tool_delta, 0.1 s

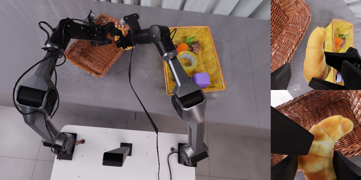R -53 619 445, -65 68 34, 70 35 63, 48. L -84 600 452, 71 63 33, 65 -76 4, 71. Camera 771, 1 95 32, 100 -1 0

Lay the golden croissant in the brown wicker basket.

R500500500500500500494 L505501519502502501499
